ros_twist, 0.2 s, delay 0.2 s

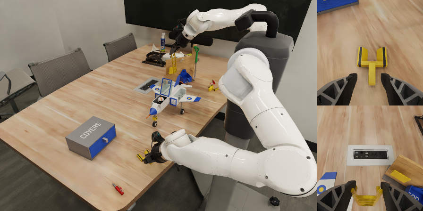R 481 -279 301, 61 -9 -79, -9 -100 4, 38. L 273 307 61, 61 -26 -75, -39 -92 0, 34. Camera -65 823 744, 42 -71 -56, -86 -51 0

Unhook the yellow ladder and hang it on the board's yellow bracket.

right_twist: {linear: {x: 0.021, y: -0.058, z: -0.056}, angular: {x: -0.01, y: -0.08, z: -0.21}}
right_gripper: {position: 0.000}
left_twist: {linear: {x: 0.000, y: 0.000, z: 0.000}, angular: {x: 0.00, y: 0.00, z: 0.00}}
left_gripper: {position: 0.033}
